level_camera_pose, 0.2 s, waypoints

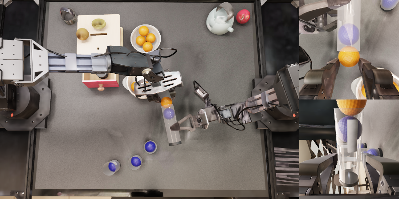R 80 839 58, -97 9 -22, 8 100 6, 42. L 57 843 157, 31 93 -21, -94 28 -19, 36. Camera 943, 0 98 18, 100 0 0
R520710265403509478508600506042 L514711289531593479406528481036

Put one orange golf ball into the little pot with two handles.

R520712264403510477507599514000 L513711290530593479405527481000
